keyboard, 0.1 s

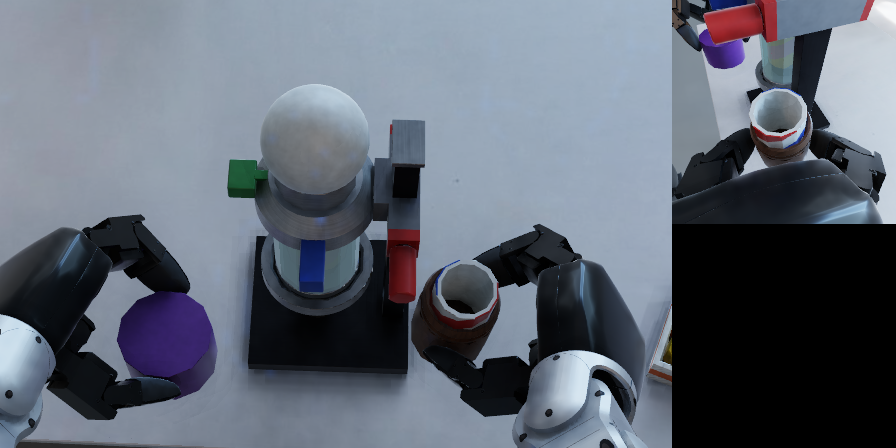R 81 782 342, -73 59 35, 42 -1 91, 47, tips -16 47 128, -17 103 125, -50 35 57. L -101 782 328, 72 70 -4, 3 3 100, 56, tips 10 48 127, 12 114 135, 44 38 56. Camera 863, 0 89 46, 100 0 0

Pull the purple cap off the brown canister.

R> d1 f4 w15 e1 x47 L> d1 f8 x43
